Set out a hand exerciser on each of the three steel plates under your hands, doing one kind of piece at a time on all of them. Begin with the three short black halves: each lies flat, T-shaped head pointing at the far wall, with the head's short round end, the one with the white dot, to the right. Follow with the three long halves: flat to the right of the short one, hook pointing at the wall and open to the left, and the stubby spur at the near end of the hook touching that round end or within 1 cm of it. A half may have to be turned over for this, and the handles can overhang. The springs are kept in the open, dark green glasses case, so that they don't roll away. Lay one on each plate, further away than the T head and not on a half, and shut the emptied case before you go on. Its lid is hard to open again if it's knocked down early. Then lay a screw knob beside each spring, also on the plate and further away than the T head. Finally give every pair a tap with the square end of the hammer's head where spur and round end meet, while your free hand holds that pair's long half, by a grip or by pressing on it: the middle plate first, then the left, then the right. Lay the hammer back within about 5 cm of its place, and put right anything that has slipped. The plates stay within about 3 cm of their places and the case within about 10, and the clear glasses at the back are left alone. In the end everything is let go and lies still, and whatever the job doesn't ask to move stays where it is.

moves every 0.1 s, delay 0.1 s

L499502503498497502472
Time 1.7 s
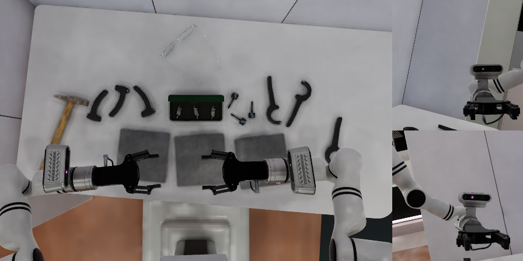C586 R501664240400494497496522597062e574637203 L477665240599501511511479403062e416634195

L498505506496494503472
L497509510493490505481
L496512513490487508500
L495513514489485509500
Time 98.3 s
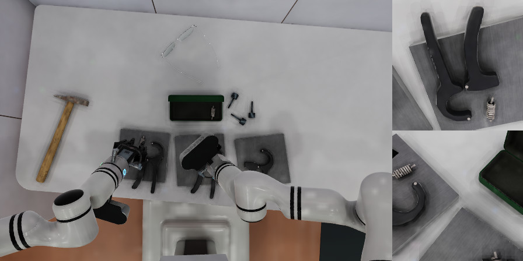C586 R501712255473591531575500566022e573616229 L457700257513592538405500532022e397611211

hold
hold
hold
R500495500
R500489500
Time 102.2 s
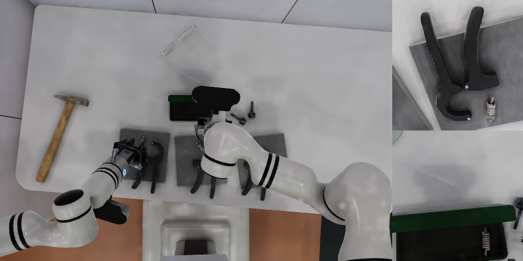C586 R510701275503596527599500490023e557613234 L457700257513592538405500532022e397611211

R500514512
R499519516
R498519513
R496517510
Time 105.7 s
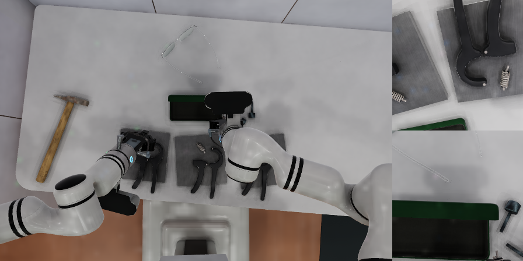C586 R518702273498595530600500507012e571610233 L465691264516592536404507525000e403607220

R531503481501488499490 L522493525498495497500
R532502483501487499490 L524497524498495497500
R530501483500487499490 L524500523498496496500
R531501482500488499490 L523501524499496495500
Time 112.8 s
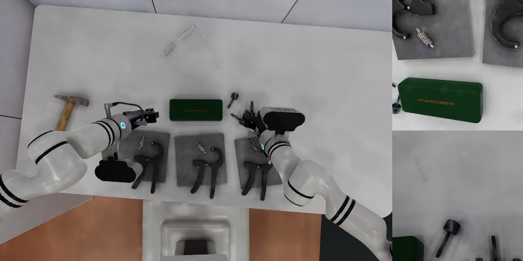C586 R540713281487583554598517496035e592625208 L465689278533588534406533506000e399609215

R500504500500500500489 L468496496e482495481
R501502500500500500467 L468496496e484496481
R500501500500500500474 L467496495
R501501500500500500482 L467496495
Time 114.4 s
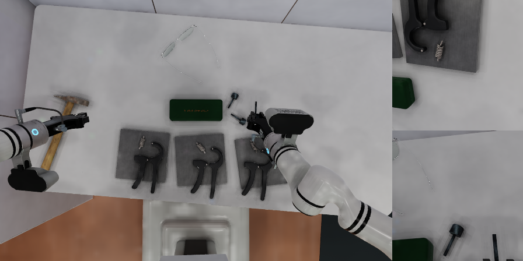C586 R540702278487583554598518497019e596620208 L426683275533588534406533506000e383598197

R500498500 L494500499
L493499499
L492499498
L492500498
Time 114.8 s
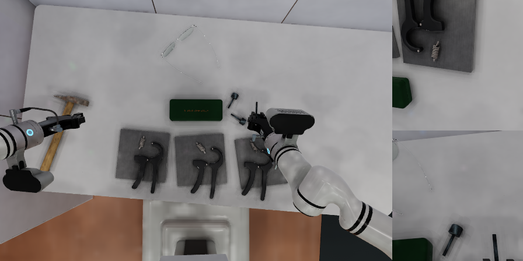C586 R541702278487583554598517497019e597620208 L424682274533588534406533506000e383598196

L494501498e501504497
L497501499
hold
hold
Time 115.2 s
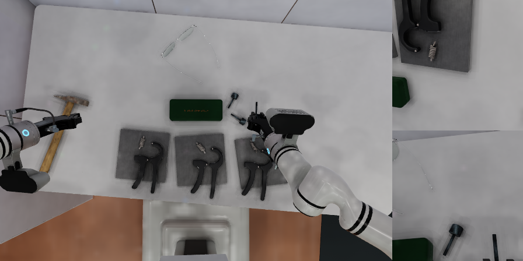C586 R541702278487583554598517497019e597620208 L423682274533588534406533505000e383598195

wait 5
R495500498500497500490
R489500497500494501490
R478500495500489502490
R472500494501486503490
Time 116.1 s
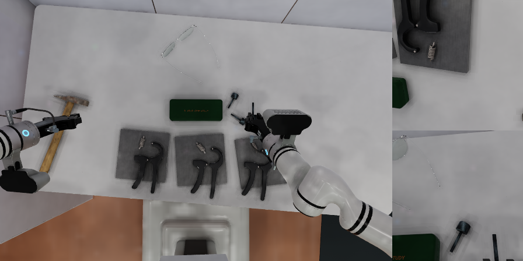C586 R536701277481583552598519505019e597619209 L422682274533588534406533505000e383599195

R469500493501485503490
R469501493501485503490
R468500494502485504490
R468500493502485505490
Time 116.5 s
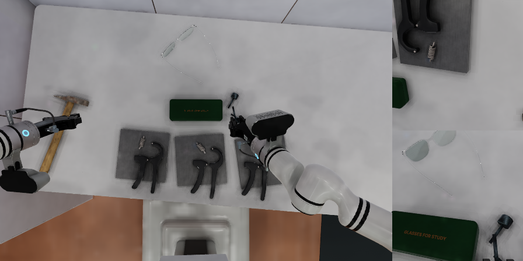C586 R522702274466581548594523526019e596617212 L422682274533588534406533505000e383599195

R469500493503485505490
R468500494503486505490
R468500493503486505490
R466500493503486505490
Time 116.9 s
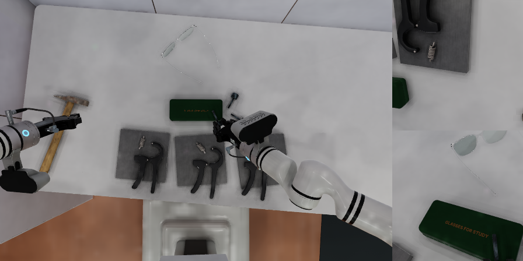C586 R510702272452576543584528546019e594616217 L422682274533588534406533505000e383599195

R466500493504486504490
R466499493504486503490
R466499492504487503490
R466499493505487502490
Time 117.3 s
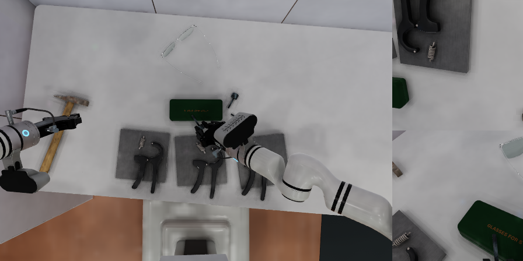C586 R498702270442572537574528561019e589615222 L422682274533588534406533505000e383599195

R466500491505488501490
R465499492505488500490
R466499492505488498490
R466498493505488497490
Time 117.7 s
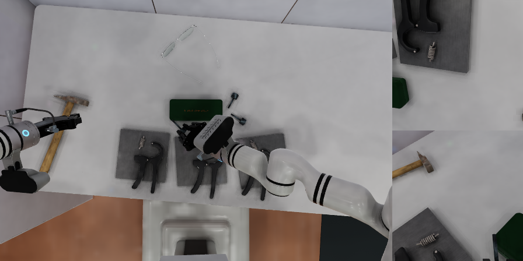C586 R483702267436570531561523576019e579614228 L422682274533588534406533505000e383599195

R466498492505488496490
R466499492505489495490
R466499492505489494490
R467499492505489493490
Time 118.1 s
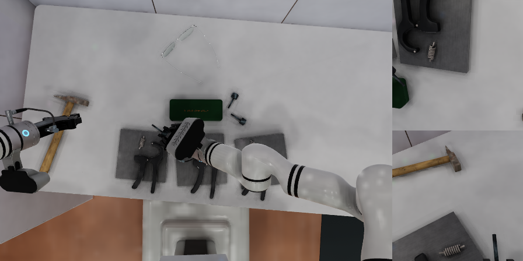C586 R470702264437573526550514585019e565609235 L422682274533588534406533505000e383599195

R467498492505489491490
R466498492505489490490e449482506
R465497492504490489490e446481500
R467500490502492489490
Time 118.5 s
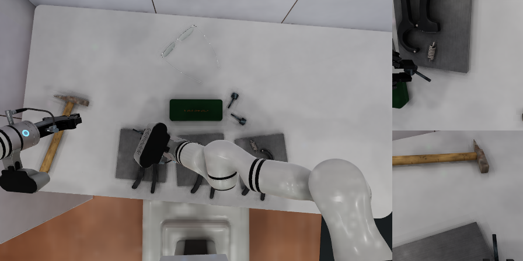C586 R459701263443579522539502592019e549603238 L422682274533588534406533505000e383599195

R474507492502493491490
R482514493501496494490
R493522494500499497490e491527485
R497523494e500532485
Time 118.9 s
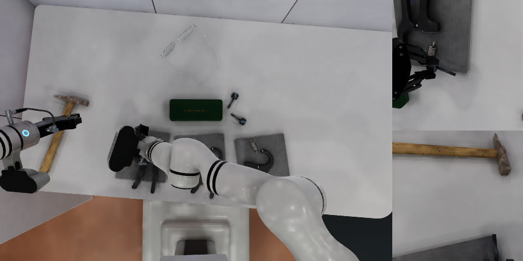C586 R449705261450584520531496595019e533603234 L422682274533588534406533505000e383599195

R504521497
R502513498
R500505499499500500514
R500502499499500500513
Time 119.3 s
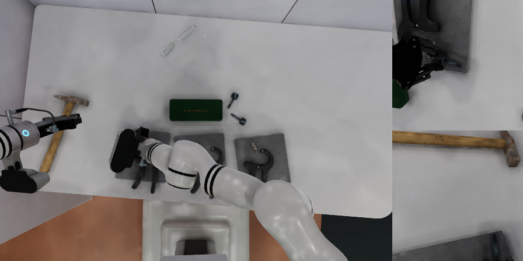C586 R450711260451585520531496595020e533609231 L422682274533588534406533505000e383599195

R501501500500501500511
hold
Re502504499
R500499502e502504499
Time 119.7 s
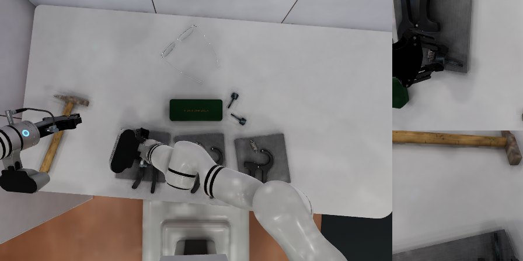C586 R449710260450585520532496595030e533610231 L422682274533588534406533505000e383599195

R502502500
R500496500
R499489500
R502477501
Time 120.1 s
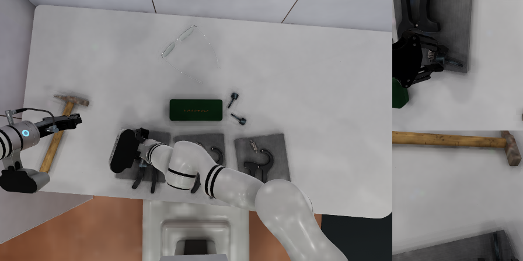C586 R449709259451585519532497595030e534608232 L422682274533588534406533505000e383599195

R506469502
R506470505e518489512
R507477506e517496508
R506490504
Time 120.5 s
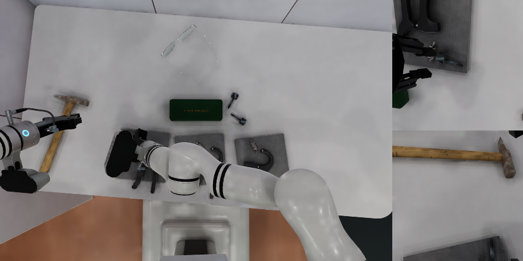C586 R451700258451585519531497595030e538603236 L422682274533588534406533505000e383599195

R503496505
R500498503
R500498503
R500498502
R500498502
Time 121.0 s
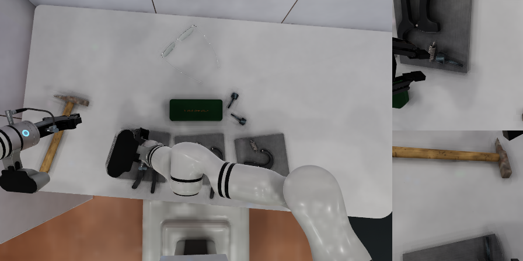C586 R452698259451585520532496595030e540603237 L422682274533588534406533505000e383599195

hold
hold
hold
hold
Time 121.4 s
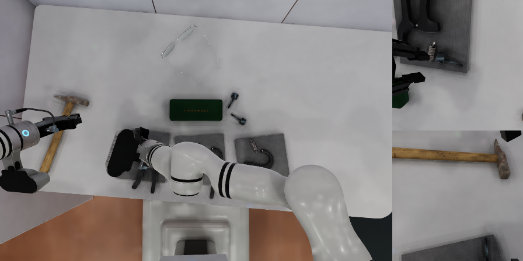C586 R452698259451585520532496595030e541603237 L422682274533588534406533505000e383599195

hold
R505501502499503500505
R510501505498507500505
R520501510497513501500
R527501512497517501500
R532502515497518500500
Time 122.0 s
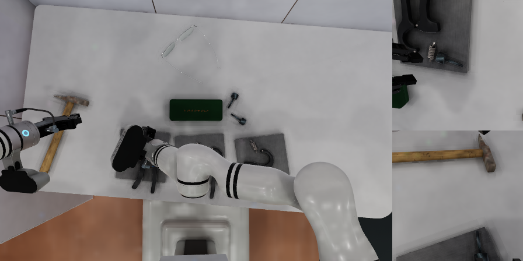C586 R459698262453585524548501588035e546604238 L422682274533588534406533505000e383599195

R531501515496518500500
R531501515496519501500e523512497
R531502514496520501500e522512496
R533503513496520500500
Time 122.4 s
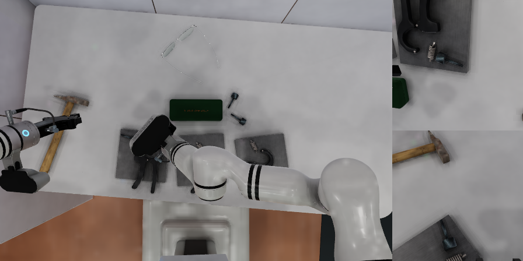C586 R470698266459586530568506573035e553607237 L422682274533588534406533505000e383599195

R532502514496519500500
R531501514496519501500
R532502513496520501500
R531502513496519500500
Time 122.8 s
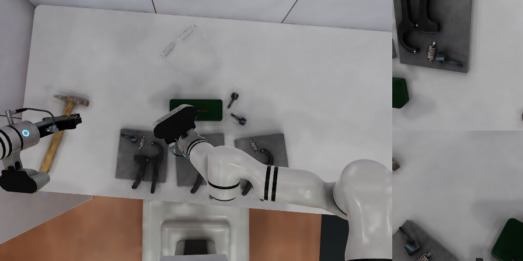C586 R482699271467587536585512551035e560610236 L422682274533588534406533505000e383599195

R531502513495519500500
R531501513495519501500
R532502511495520501500
R531502511496520501500
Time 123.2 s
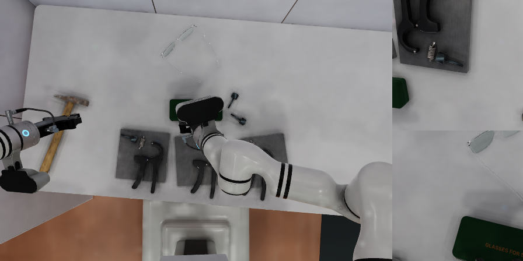C586 R497699277477590538597516520035e566611235 L422682274533588534406533505000e383599195

R530502511496519501500
R531502512495519500500
R532502513495520500500
R531501512496519501500
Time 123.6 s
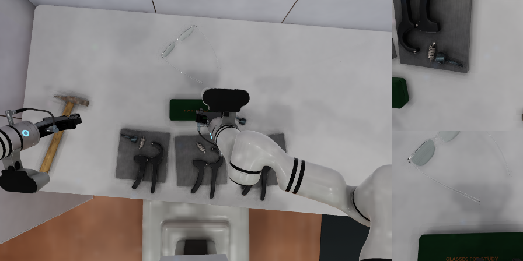C586 R507700280485592537598518495035e569611234 L422682274533588534406533505000e383599195

R528502510496517501500
R520502507497512500500
R515501505497510500500
R513501504497509501500
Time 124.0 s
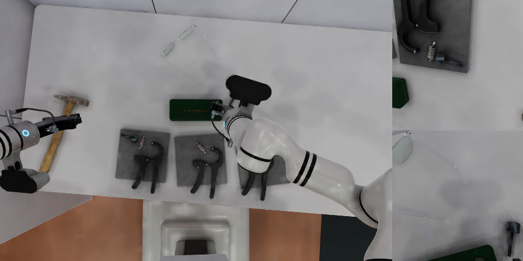C586 R517700284493593535594518472035e571611233 L422682274533588534406533505000e383599195

R513501505498508500500e502504497
R511501504498507500500e501504497
R509502502498506500500
R505501501499504500500
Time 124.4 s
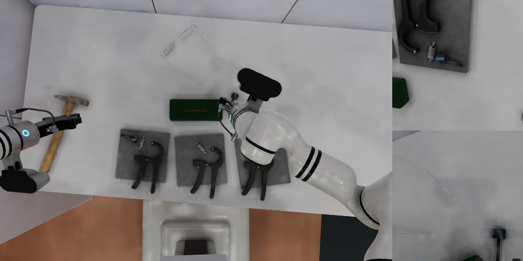C586 R522700286496594534591518462035e572612233 L422682274533588534406533505000e383599195

R505501501499503500500
R505501501499503501500
R506501502499504501500
R507501502499505500500
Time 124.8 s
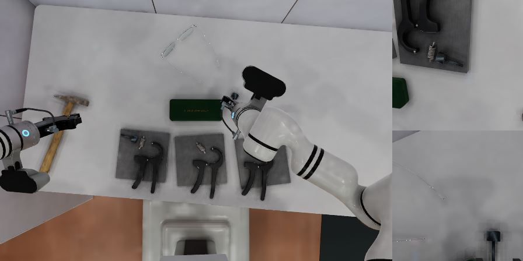C586 R524700286497594533589518458035e572612233 L422682274533588534406533505000e383599195

R504501501499503500500
hold
hold
hold
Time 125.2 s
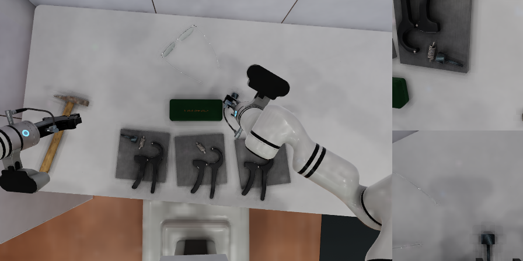C586 R526701287498595532588517455035e572612233 L422682274533588534406533505000e383599195

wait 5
R501504505
R502509509
R502516515
R500522518
R499523513
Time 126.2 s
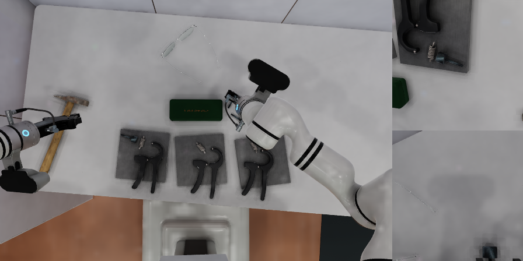C586 R528707293498595532588517455035e569613233 L422682274533588534406533505000e383599195

R496522506
R497518501
R497513499
R498508499500500500490
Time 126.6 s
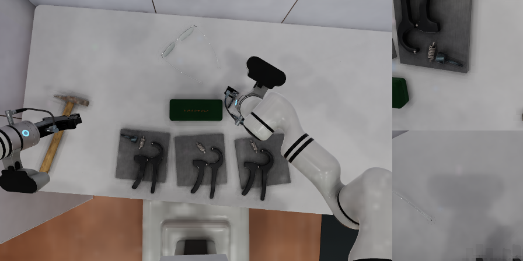C586 R527714295498595532587518455035e564615232 L422682274533588534406533505000e383599195

R499505499500500500490
R499502500500499500468
R500501500500499500473
R500501499500500500481
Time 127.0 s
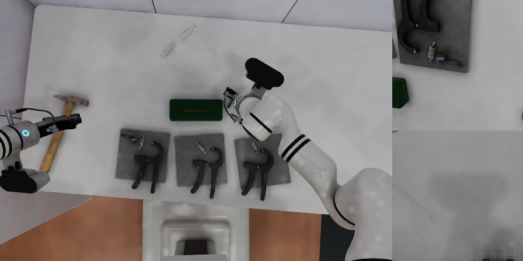C586 R527715295498595532588517455019e563616232 L422682274533588534406533505000e383599195

R500501499500500500481
R500501499500500500481
R500495499
R500490499
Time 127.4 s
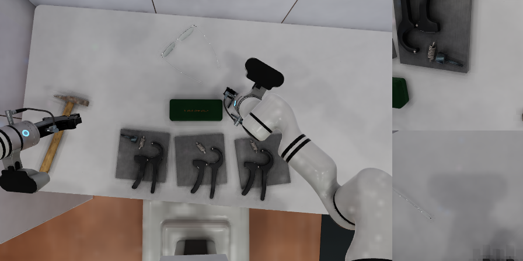C586 R526714294497595532588518455019e564615232 L422682274533588534406533505000e383599195

R502478499
R504469498
R504471499
R505478499
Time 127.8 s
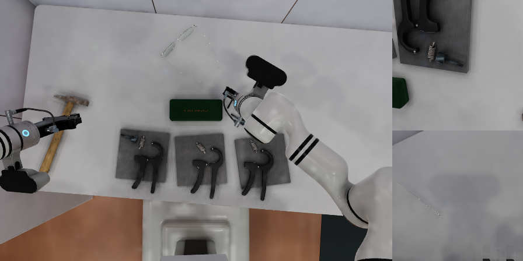C586 R527704293497595532588518455019e568613233 L422682274533588534406533505000e383599195

R503488499
R502496500
hold
hold
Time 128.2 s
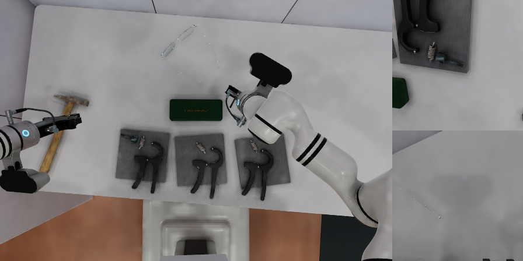C586 R527702293497595532588518455019e570611234 L422682274533588534406533505000e383599195

hold
R497500496500497500490
R493500492500494500490
R488500486501488500490
R484500481501483500490
R481501480501482500490
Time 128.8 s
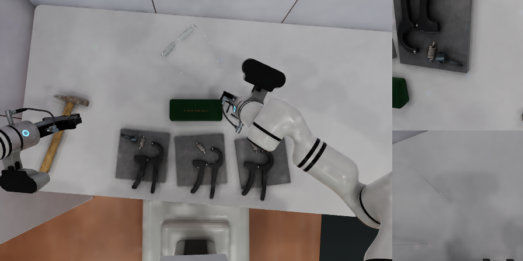C586 R521701288492594532594518471019e572611233 L422682274533588534406533505000e383599195

R481501481501482500490
R480500480500481500490
R481500480500482500490
R480500481500482500490
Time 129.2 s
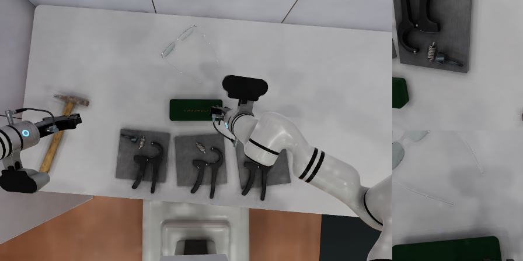C586 R513701280484594529598518497019e573611232 L422682274533588534406533505000e383599195

R479500481500481500490
R479500481500481500490
R477499480501481500490
R477499480500482500490
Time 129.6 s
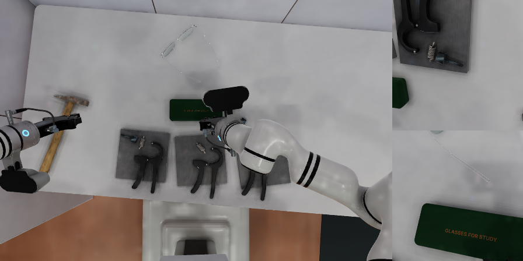C586 R505702272477594524596517524019e572611233 L422682274533588534406533505000e383599195

R477499480500481500490
R478499481500481500490
R478500480499481500490
R478500481499482500490
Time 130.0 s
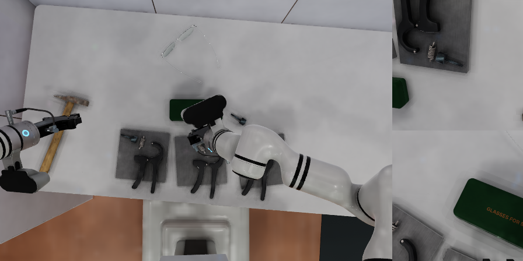C586 R496702264472594517585517550019e569610234 L422682274533588534406533505000e383599195

R479501481499483500490
R484509486499487500490
R489516490499492500490
R495521495500497500490
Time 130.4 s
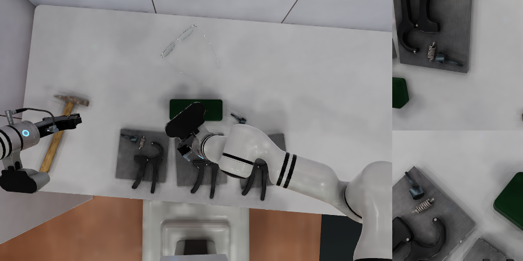C586 R490705259470595510575517565019e564611235 L422682274533588534406533505000e383599195

R496521497
R500516499
R499509499
R499504500500500500514
